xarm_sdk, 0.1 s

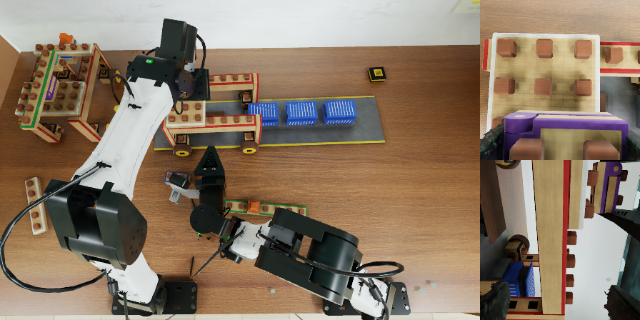R 321 113 131, 100 3 -1, 1 -1 100, 65. L 477 166 195, 52 2 -85, 4 -100 0, 63. Camera 60 36 785, 36 1 -93, 0 -100 -1
right.set_servo_cartesian([321.0, 113.2, 130.9, 90.7, -0.5, 91.7])
right.set_gripper_position(589)
left.set_servo_cartesian([477.4, 166.2, 194.5, 179.7, -31.3, 2.6])
left.set_gripper_position(569)

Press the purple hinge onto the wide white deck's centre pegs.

right.set_servo_cartesian([321.0, 113.1, 130.8, 90.7, -0.4, 91.7])
left.set_servo_cartesian([477.1, 166.3, 192.9, 179.7, -30.8, 2.6])
left.set_gripper_position(197)
